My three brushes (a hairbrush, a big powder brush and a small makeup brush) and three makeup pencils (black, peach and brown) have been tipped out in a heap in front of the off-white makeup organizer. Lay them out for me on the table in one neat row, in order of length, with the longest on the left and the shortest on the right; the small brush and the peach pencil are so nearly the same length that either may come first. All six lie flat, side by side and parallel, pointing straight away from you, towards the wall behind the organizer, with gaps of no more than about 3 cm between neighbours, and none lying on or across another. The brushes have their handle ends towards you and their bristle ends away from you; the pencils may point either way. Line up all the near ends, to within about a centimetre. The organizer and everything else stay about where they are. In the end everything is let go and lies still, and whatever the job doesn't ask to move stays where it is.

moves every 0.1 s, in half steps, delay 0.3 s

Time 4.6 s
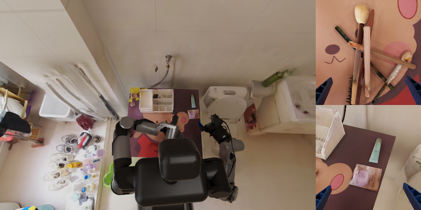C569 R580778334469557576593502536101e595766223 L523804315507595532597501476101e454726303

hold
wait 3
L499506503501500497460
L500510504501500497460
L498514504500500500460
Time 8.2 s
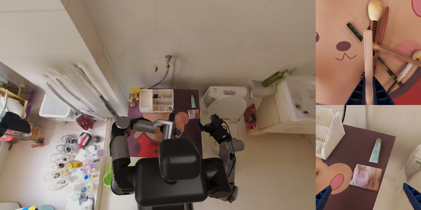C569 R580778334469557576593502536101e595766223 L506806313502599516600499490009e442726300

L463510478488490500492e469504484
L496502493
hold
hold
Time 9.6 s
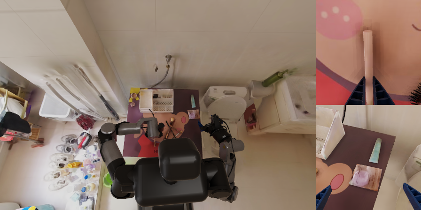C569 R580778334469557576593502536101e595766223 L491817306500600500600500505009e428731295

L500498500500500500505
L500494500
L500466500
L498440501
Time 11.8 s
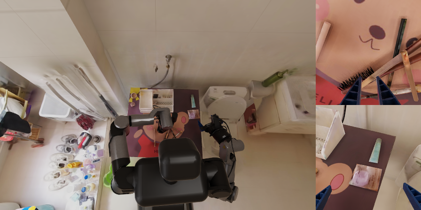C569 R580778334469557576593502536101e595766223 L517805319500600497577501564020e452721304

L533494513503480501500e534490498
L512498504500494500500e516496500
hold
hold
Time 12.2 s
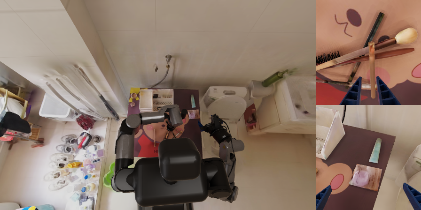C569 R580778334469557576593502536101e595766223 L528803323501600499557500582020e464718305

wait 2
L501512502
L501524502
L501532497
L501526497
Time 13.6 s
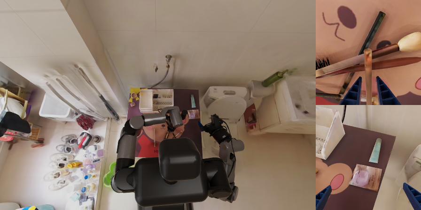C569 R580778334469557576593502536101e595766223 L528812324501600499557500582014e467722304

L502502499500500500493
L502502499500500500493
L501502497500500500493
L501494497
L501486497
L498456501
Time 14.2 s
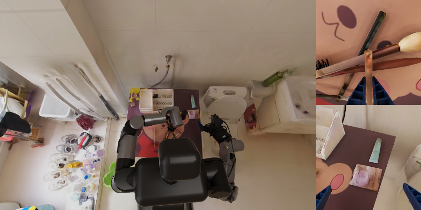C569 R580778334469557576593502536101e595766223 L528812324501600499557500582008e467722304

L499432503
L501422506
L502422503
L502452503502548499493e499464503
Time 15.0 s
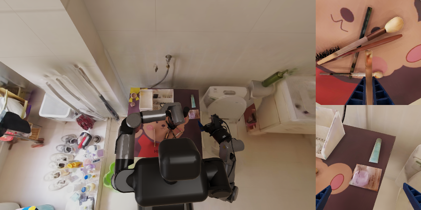C569 R580778334469557576593502536101e595766223 L528796323501600499583499556008e465713305

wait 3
L485506495498506501493e487508501
L449526482496522500493e450528502
L405552464490540499493e408552495
L378566445487552498493e382566483
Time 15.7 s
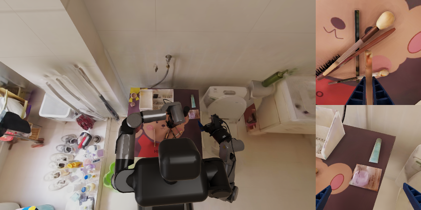C569 R580778334469557576593502536101e595766223 L528796323501600499587500550008e462714305

L375564433489552497493e378568469
L392552434491544496493e396556463
L430532454493528497493e433536471
L471514480497510499493e473516486
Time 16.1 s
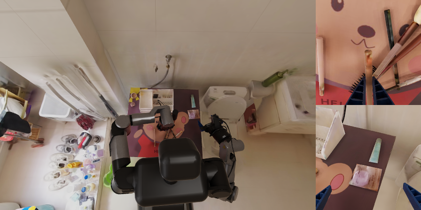C569 R580778334469557576593502536101e595766223 L506807314500600493599501516008e446723303

L497502495
hold
hold
hold
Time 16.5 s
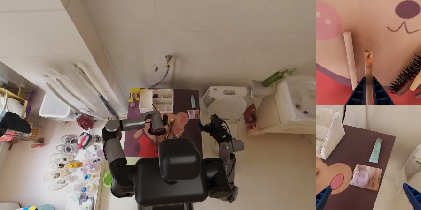C569 R580778334469557576593502536101e595766223 L497811308500599490600500504008e435729299

L501512502
L500524504
L499526503
L498522501
L500522500
L499516498
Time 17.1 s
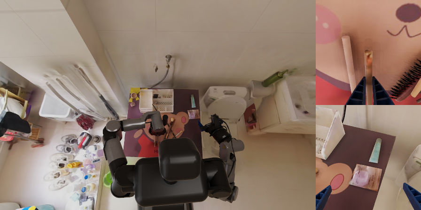C569 R580778334469557576593502536101e595766223 L497814309500600490600500504008e436730298

L501510497
L500504500500500500514
L500502500500500500508
L500498500500500500505
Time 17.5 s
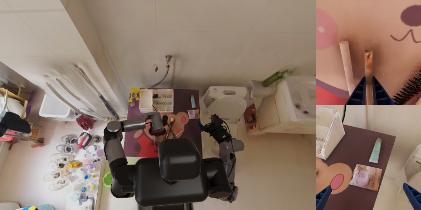C569 R580778334469557576593502536101e595766223 L497817309500600490600500504008e436732298

L500496500
L501468502
L499440503
L501438506
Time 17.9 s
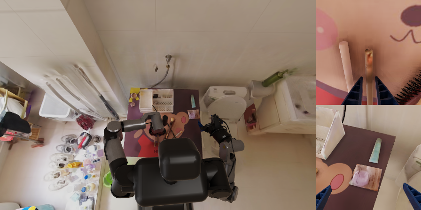C569 R580778334469557576593502536101e595766223 L497817309500600490600500504016e436731298

L499450503
L500472500
L498490501
hold
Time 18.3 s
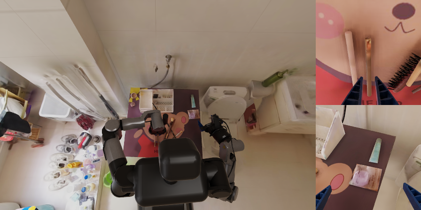C569 R580778334469557576593502536101e595766223 L497807308500599490600500504016e435727299

hold
hold
hold
L505500504500504500500e507500503
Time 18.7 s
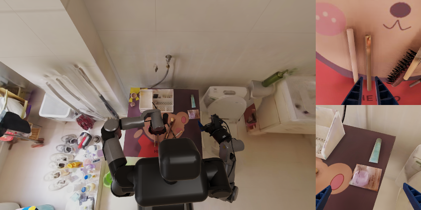C569 R580778334469557576593502536101e595766223 L497805309500600490600500504016e437726300

L518500515498512501500e526500508
L537500527497522499500e550500517
L553500533497528499500e567498518
L557498533498532501500e580496517
L560498529498534501500e583494513
L555498521498532501500e577494507
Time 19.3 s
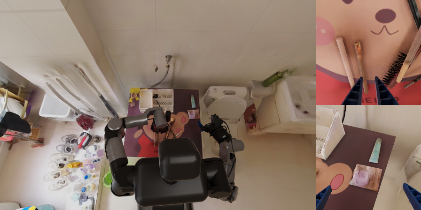C569 R580778334469557576593502536101e595766223 L503805313499599489599500490016e444726302

L543496513497524502500e563494504
L527498507498516501500e540496501
L512500504500506500500e516498500
hold
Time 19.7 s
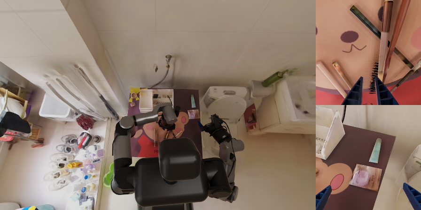C569 R580778334469557576593502536101e595766223 L514805318495599487595500468016e457725304

hold
hold
hold
hold
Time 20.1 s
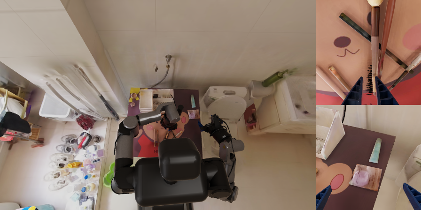C569 R580778334469557576593502536101e595766223 L515805318495599487594500466016e461725304

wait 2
L503510498
L508522493
L508528490
L504518495
L501520497
L498526497
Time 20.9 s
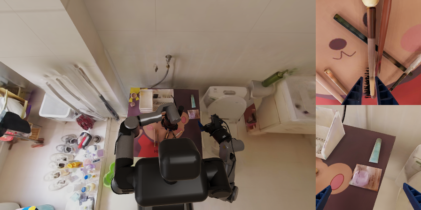C569 R580778334469557576593502536101e595766223 L517808317495599487594500465016e462726303

L497524495
L499514498
L499508498
L491506501
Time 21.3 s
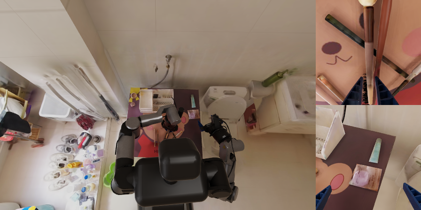C569 R580778334469557576593502536101e595766223 L517812317495599487594500465016e463728303

L484504505e490490503
L484508505e493490504
L486510504
L489510502499500503484
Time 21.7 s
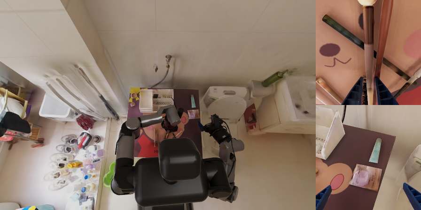C569 R580778334469557576593502536101e595766223 L517813316496599487594499465016e462728303

L489510502499500503484
L488510503500498504492
L490508499499500503493
L490508499501500502493
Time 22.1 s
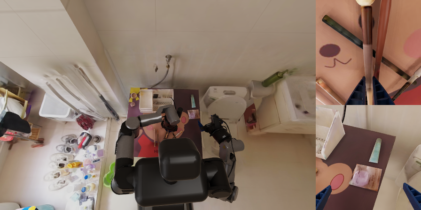C569 R580778334469557576593502536101e595766223 L516813317496599487594499465009e462727303

L490500499
L492492498
L493456500
L497422502
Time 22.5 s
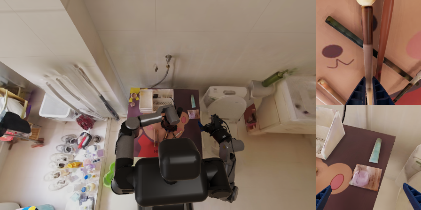C569 R580778334469557576593502536101e595766223 L516813317496599487594499465009e461726303

L501444506
L500482504
hold
hold
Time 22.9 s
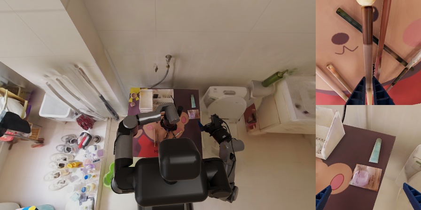C569 R580778334469557576593502536101e595766223 L515803317496599487594500465009e460722304

L493502500e496502500
L481506500501494502493e480506498
L462514500503490501493e457514495
L444518497504486500493e432520492
L430522493506482499493e415524484
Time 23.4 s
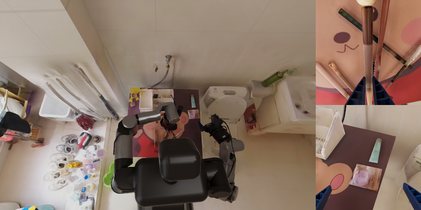C569 R580778334469557576593502536101e595766223 L513804317495599488594501467009e455723304

L422524487508482498493e404524477
L415524479510480497493e398524466
L410522471510478497493e394522457
L413518464511478498493e398518447
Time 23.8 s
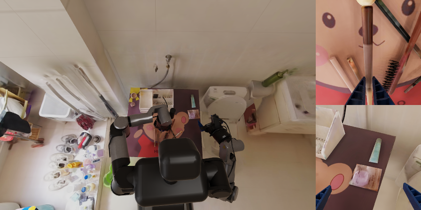C569 R580778334469557576593502536101e595766223 L500808316497600492597501478009e442726301

L417514459511480498493e407512444
L426508456511482498493e415506441
L435502455509482499493e428500443
L450498460506486499493e442496451
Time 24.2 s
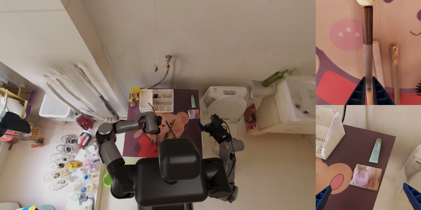C569 R580778334469557576593502536101e595766223 L482811309499600500600501493009e423729292

L463498471506492499493e458494462
L480498482503496498493e476496475
L492500491e489500490
hold
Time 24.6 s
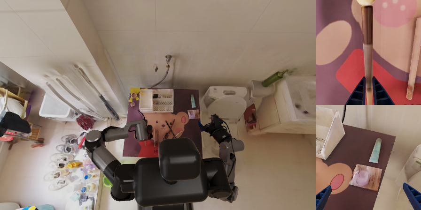C569 R580778334469557576593502536101e595766223 L471811301499600505600501503009e411729282

hold
hold
hold
L501512502
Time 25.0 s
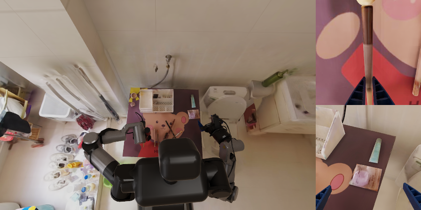C569 R580778334469557576593502536101e595766223 L470811300500600505600500504009e409729280

L501524502
L501524497
L501522497
L502522499
L501516497
L501510497
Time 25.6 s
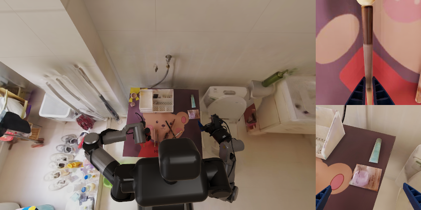C569 R580778334469557576593502536101e595766223 L470815301500600506600500504009e409731280

L501506497500498500514
L501504497500498500511
L500500496498500501507
L501494497
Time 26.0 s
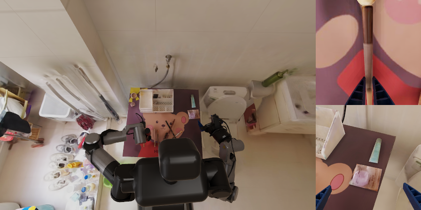C569 R580778334469557576593502536101e595766223 L470817301500600506600500505014e409732280

L502466499
L502442499
L500440504
L500450504
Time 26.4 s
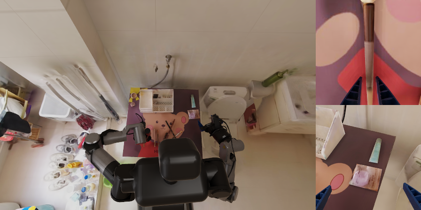C569 R580778334469557576593502536101e595766223 L470815300499600505600500504018e409731280

L500472504
L499492503
hold
hold
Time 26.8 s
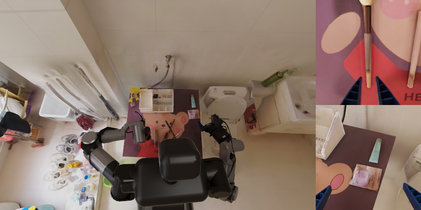C569 R580778334469557576593502536101e595766223 L471805301500600505600500504018e409726281

L509500504500504500500e506502506
L536504518501514497500e526508524
L578506532500530493500e553514545
L614506541501542490500e582514562
L638504542502552492500e606510571
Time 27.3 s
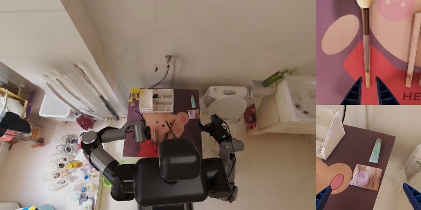C569 R580778334469557576593502536101e595766223 L473805302500600506600500500018e413727285

L653502536503558493500e627504570
L658500526505562497500e640494560
L654500514507562500500e645486545
L638500503508558502500e637482529
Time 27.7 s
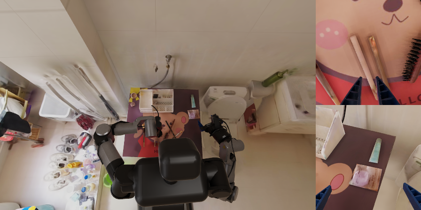C569 R580778334469557576593502536101e595766223 L500806310509600505593494464018e431728296

L615500496509550504500e619480514
L585500493509538504500e592482505
L550500493507524503500e556490499
L518502499501508502500e523496500
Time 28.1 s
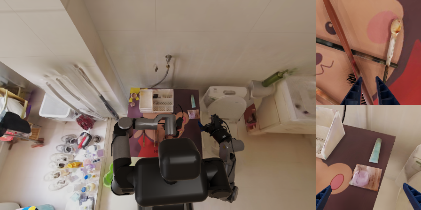C569 R580778334469557576593502536101e595766223 L528807312510599506570497429018e456727303

L503502501
hold
hold
hold
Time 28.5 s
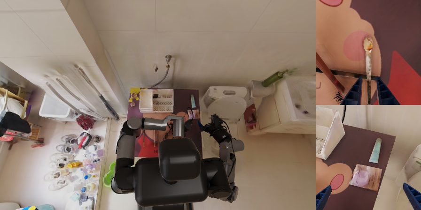C569 R580778334469557576593502536101e595766223 L534807311510599508563500423018e465725303

L502512499
L504524500
L503530501
L503524501
L503524501
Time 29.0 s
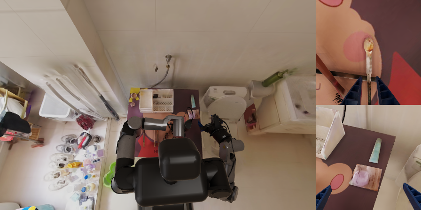C569 R580778334469557576593502536101e595766223 L535809311510599508563500422018e466726303

L503528501
L500524500
L500514500
L502510499e505494501
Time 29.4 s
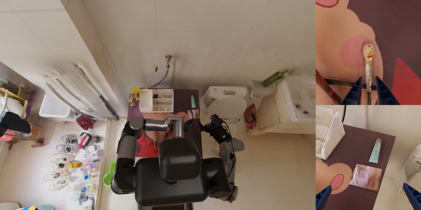C569 R580778334469557576593502536101e595766223 L535814312510599508563500422018e467728302

L502506499500502500482e504492502
L500502500501502502482
L500500500500500500489
L500500500500500500490
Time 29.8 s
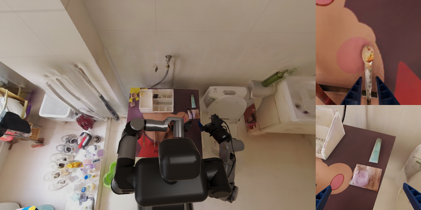C569 R580778334469557576593502536101e595766223 L535816312510599507563500422012e467728302

L500500500500500500490
L500492500
L500484500
L499442503
L499406503
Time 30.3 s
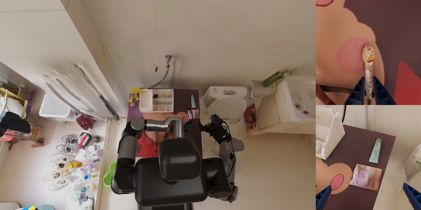C569 R580778334469557576593502536101e595766223 L535816311510599507562500422012e467727303

L503432505500452496490
L502478503493406492490
L497500499494442494490
L498500501499486498490
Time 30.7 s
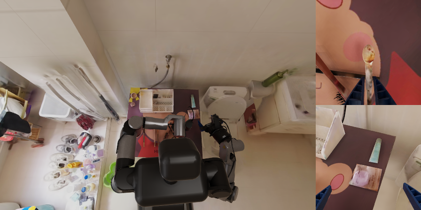C569 R580778334469557576593502536101e595766223 L536803312510599508574498433012e466723304

hold
hold
hold
hold
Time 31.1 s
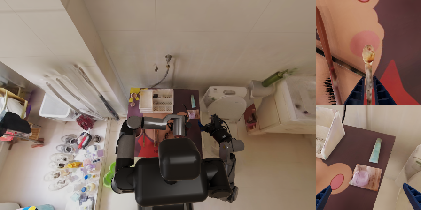C569 R580778334469557576593502536101e595766223 L535803311510599508589495454012e464723304

L490502503500496500490e491502501
L459510513503488501490e462510500
L416518523505476501490e423518497
L380526522508466502490e393524490
L358528513511460503490e376526477
L348528496509458504490e370524464
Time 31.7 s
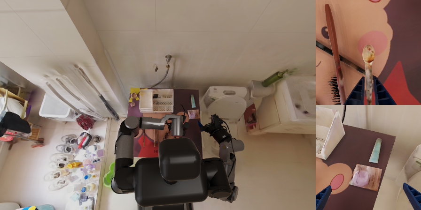C569 R580778334469557576593502536101e595766223 L527805314509599511592496462012e456725303

L351524483508460502490e375518452
L370518474508464502490e392512449
L400512470505472501490e418506454
L439506476503484501490e451502469
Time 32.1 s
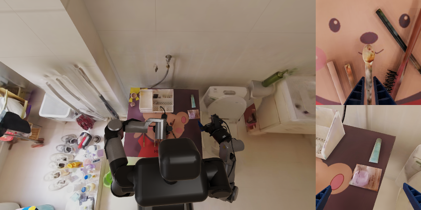C569 R580778334469557576593502536101e595766223 L498809316502598521600499491012e434729298

L475502490e480500486
L493500497
hold
hold
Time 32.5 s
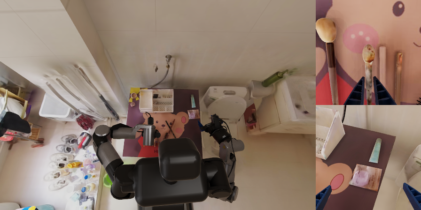C569 R580778334469557576593502536101e595766223 L484811312499597524600500505012e421730291

hold
L499512498
L500524500
L501526497
L501524497
L501524497
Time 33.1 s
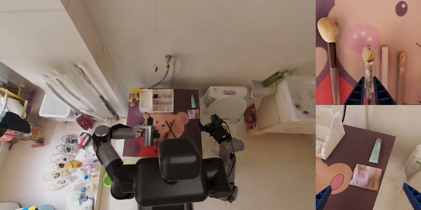C569 R580778334469557576593502536101e595766223 L484813312498597525600500505012e421731290

L501518497
L501510497
L502504499500500500514
L502502499500500500508
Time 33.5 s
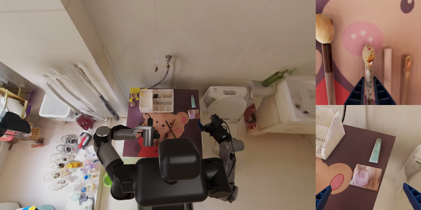C569 R580778334469557576593502536101e595766223 L484817312498597524600500505012e421733290

L501498497500500500505
L501494497
L501468495
L500442496
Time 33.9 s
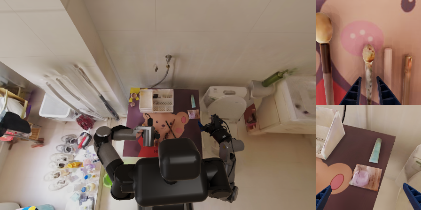C569 R580778334469557576593502536101e595766223 L484817311498597525600500505020e421732290

L500438504502502499505
L501448509502502499505
L500472507503454489500
L500490504503408477500
